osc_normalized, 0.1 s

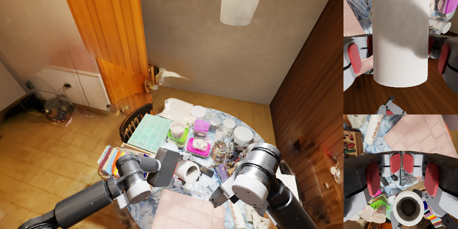R 303 -196 348, 8 5 -100, -54 84 0, 11. L 452 -78 310, 32 -50 -80, 74 -39 54, 86. Base. Camera 77 -4 1089, 70 -1 -71, -2 -100 -1

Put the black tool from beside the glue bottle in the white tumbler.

[0.063, 0.048, 0.036, -0.003, -0.009, 0.042, 0.81, -0.001, 0.003, -0.001, 0.000, 0.000, 0.000, -0.55, 0.000, 0.000, 0.000]
